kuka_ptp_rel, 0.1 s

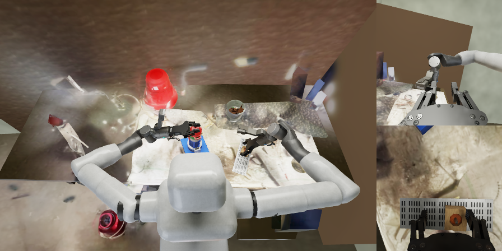R joints 113 83 -126 -109 39 34 55, 348 -294 84, 11 39 -91, 93 -36 -5, 68. L joints -73 53 95 -104 -98 -21 -52, 348 -24 334, -8 -94 33, -97 14 17, 27. Camera -124 25 1135, 52 -1 -86, -3 -100 -1

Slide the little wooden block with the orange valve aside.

R: PTP_REL {A1 0.53, A2 0.09, A3 -0.22, A4 0.04, A5 -0.94, A6 1.35, A7 0.08}
R: GRIP(68.1)
L: GRIP(25.5)
